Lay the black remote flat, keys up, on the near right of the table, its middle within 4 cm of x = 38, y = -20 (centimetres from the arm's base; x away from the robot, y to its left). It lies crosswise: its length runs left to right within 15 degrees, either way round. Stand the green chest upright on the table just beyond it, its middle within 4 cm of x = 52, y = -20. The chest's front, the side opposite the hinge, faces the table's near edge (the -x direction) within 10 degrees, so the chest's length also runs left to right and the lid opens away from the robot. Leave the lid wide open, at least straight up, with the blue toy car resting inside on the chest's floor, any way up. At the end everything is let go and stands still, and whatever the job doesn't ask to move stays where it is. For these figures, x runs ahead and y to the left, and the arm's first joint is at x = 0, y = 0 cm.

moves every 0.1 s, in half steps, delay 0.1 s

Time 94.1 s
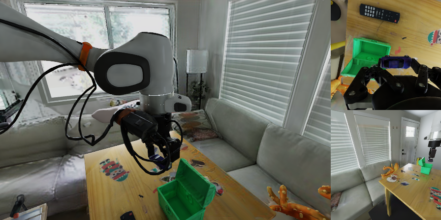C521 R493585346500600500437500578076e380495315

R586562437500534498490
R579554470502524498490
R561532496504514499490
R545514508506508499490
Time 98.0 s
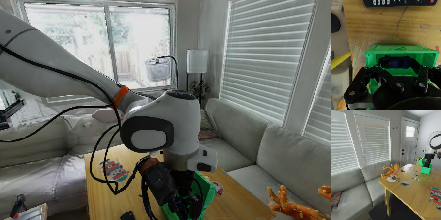C521 R506613337501600500450501587076e396499323

R490502500
R492502500
R492500500
R494498499
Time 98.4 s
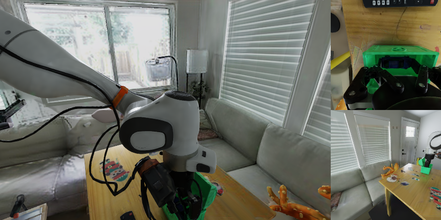C521 R506614337500600500450500587076e396499323

R496498501
hold
hold
hold
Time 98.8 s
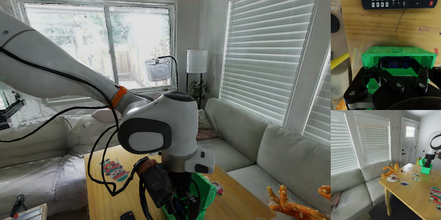C521 R505614337500600500450500587076e396499323

hold
hold
hold
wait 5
R502498498500500500514
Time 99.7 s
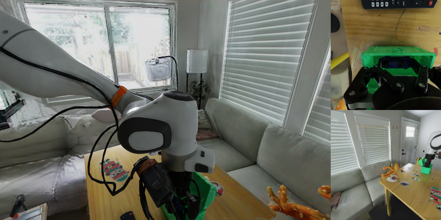C521 R505614337500600500450500586076e396499323

R502498498500500500509
R502500500500500500509
hold
R502494500
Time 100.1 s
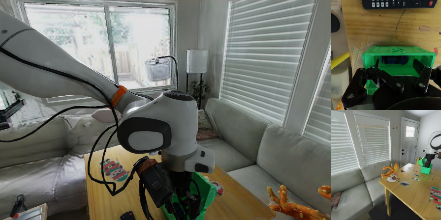C521 R505613337501600500450500587085e395499322

R500490500
R500468500
R500446500
R497412497
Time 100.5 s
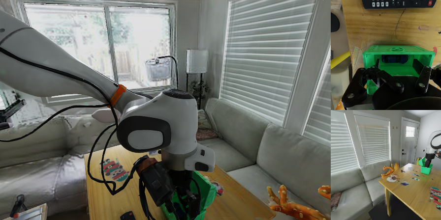C521 R505611337502600501450500587085e394498321

R492386494
R490372490
R487370487495500503500
R486396485493502504500
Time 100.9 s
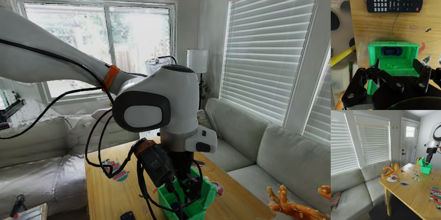C521 R505594338501600503449498586085e389497319

R491422486493502504500
R495460487490502502500
R497484488490504502500
R500498490491504504500
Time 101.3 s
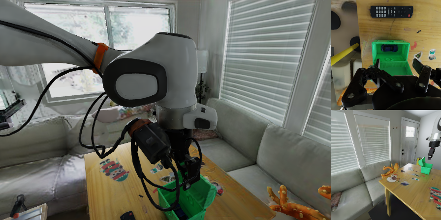C521 R504584337502600504448498586085e385496316

R500502490491504504500
R500502490491504504500
R502502489490504502500
R502500491492502502500
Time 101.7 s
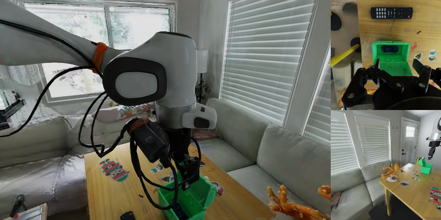C521 R503584337501600502449499586085e385496316

R505500495
R505502497
R506502499
R504504499
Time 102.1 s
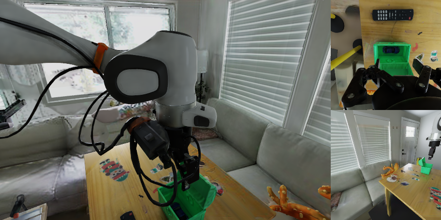C521 R503584336500600500450500586085e385496317

hold
hold
hold
hold
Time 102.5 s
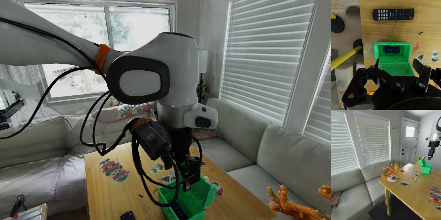C521 R504585336500600499450501586085e386496317

hold
hold
hold
hold
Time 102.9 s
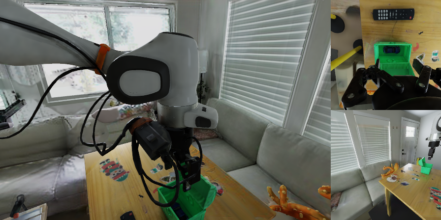C521 R504585336500600499450501586085e386496317

hold
hold
hold
hold
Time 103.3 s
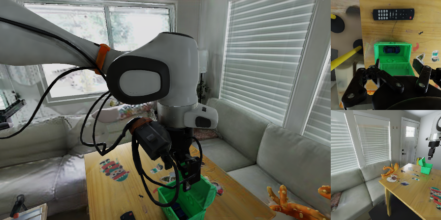C521 R504585336500600499450501586085e386496317

hold
hold
hold
